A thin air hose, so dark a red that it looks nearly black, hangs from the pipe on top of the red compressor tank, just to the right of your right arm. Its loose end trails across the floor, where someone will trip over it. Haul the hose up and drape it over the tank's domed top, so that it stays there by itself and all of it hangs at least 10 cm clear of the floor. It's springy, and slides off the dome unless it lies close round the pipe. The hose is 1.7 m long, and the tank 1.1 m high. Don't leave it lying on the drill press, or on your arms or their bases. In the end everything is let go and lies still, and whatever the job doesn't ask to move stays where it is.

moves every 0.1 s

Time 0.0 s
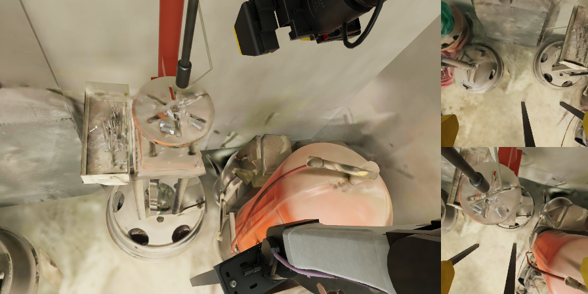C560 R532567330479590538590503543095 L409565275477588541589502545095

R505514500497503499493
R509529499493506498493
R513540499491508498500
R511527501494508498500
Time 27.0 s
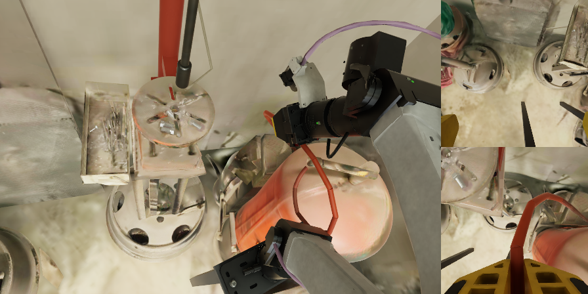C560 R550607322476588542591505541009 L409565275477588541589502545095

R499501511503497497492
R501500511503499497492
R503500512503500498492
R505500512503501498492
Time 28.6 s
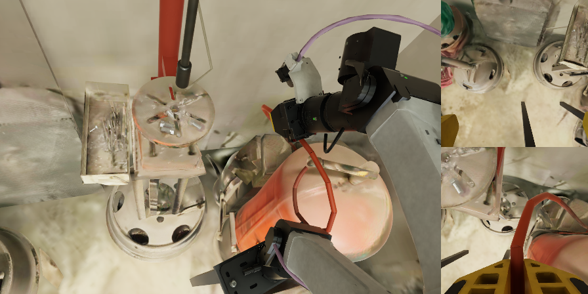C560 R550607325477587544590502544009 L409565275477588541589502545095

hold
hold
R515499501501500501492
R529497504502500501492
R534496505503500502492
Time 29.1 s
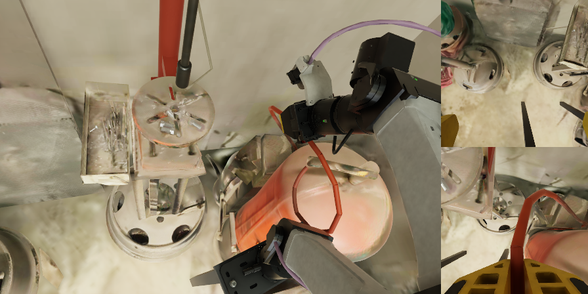C560 R557608325479587545592502539009 L409565275477588541589502545095

R531492506505496503492
R530487508507494503492
R527486508507493504492
R528486509507493504492
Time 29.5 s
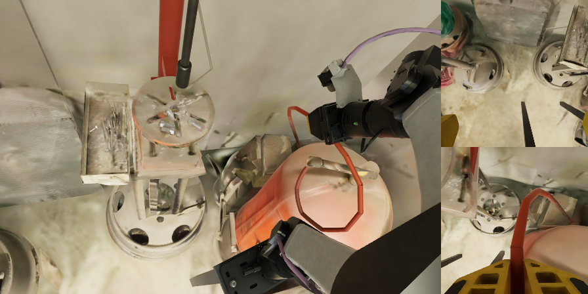C560 R570608326479586547592501538009 L409565275477588541589502545095

R529486509507493504492
R526486508507493504492
R528487508508494504492
R529488508508495505492
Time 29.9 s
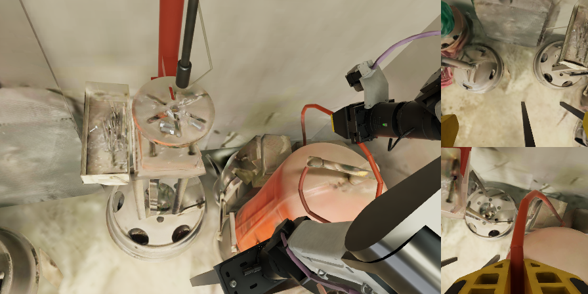C560 R582607328477583551592502540009 L409565275477588541589502545095

R527489507508496505492
R529492507509497506492
R530493506510497507492
R528494506509498507492
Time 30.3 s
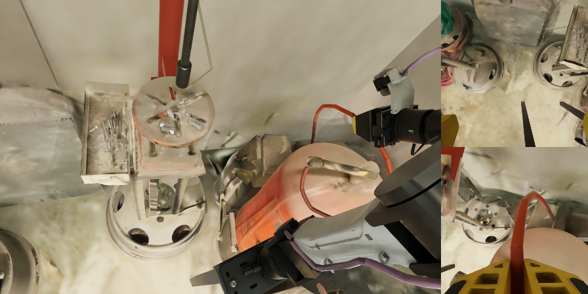C560 R595607329474579555592504538009 L409565275477588541589502545095

R530496506510499507492
R530497506511500508492
R530497505511501508492
R532498505512502508492
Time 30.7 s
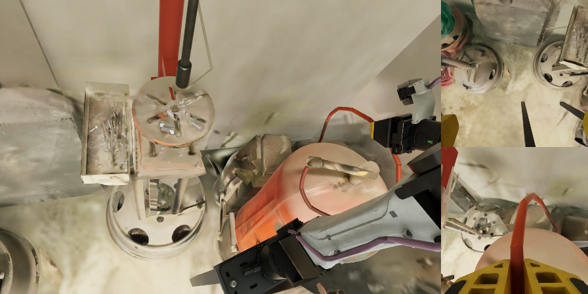C560 R606610329471574561593507536009 L409565275477588541589502545095

R533498505513502508492
R531497506512502508492
R534498506512502508492
R532498506512502508492
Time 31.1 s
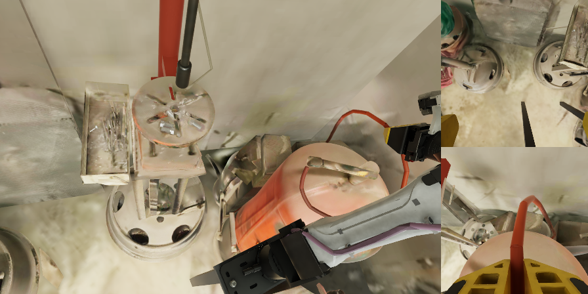C560 R618613329470567568594510532009 L409565275477588541589502545095

R531497505512502508492
R519495504510502506492
R515493504509501506492
R513492505509501506492
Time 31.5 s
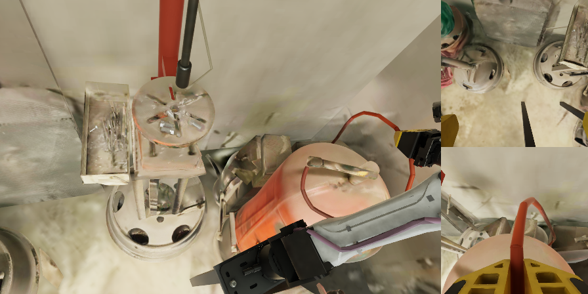C560 R626615330469562572595512530009 L409565275477588541589502545095

R516493505509501506492
R513495503508502506492
R510494502507501505492
R508492503507501505492
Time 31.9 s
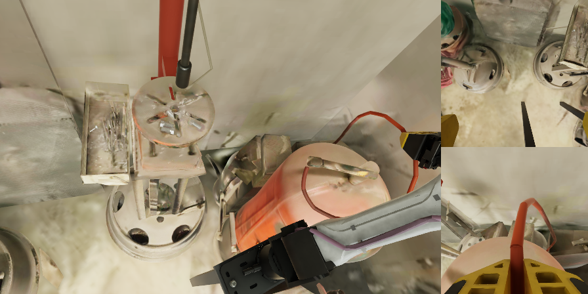C560 R631616330469558575595513529009 L409565275477588541589502545095

R509492503507501504492
R508493503506501505492
R508494502506501505492
R506494502506501504492
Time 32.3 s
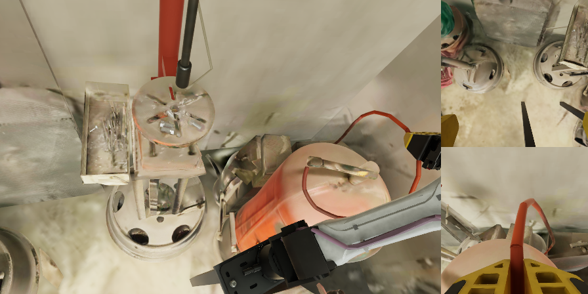C560 R634617330469556577595514528009 L409565275477588541589502545095

R503494502505501504492
R501493502504500503492
R501493503504500503492
R501493502504500503492
